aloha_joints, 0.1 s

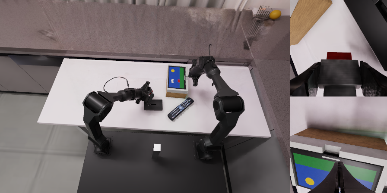R joints 8 103 -85 1 60 98, 412 -224 155, 29 7 -95, -96 -1 -29, 0. L joints -35 101 -46 68 -8 23, 336 42 66, 51 -46 -73, -59 43 -68, 50. Camera -181 37 947, 48 2 -88, 5 -100 0
[-0.605, 1.757, -0.808, 1.194, -0.139, 0.393, 0.50, 0.135, 1.797, -1.479, 0.019, 1.039, 1.706, 0.00]

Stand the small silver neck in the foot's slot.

[-0.744, 1.740, -0.866, 1.093, 0.149, 0.636, 0.07, 0.133, 1.793, -1.491, -0.002, 1.030, 1.700, 0.00]
